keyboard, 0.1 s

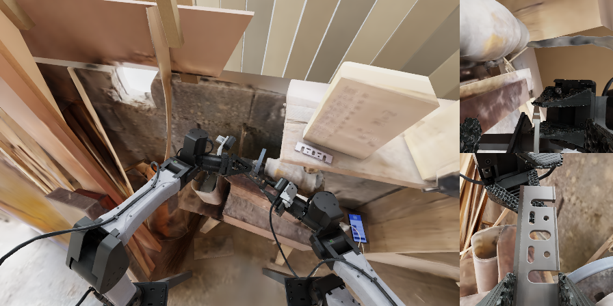R 123 569 203, -72 24 65, 62 -19 76, 29. L 57 546 253, 97 24 -6, 21 -92 -32, 67. Camera 785, 1 87 50, 100 -1 0

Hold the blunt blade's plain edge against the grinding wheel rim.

R> x29
